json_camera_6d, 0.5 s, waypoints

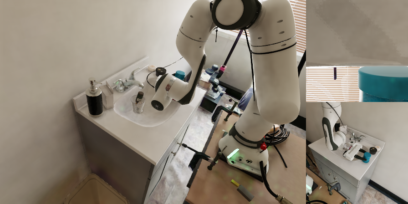R 168 -160 1035, 44 -53 73, -89 -38 26, 61. Camera 642, 13 -74 -66
{"arm": {"position": [0.168, -0.160, 1.035], "rotation": [-0.135, 0.761, 0.635, -0.889, -0.376, 0.262], "gripper": 0.061}}

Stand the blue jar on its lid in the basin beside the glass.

{"arm": {"position": [0.162, -0.161, 1.041], "rotation": [-0.141, 0.747, 0.650, -0.887, -0.387, 0.253], "gripper": 0.080}}
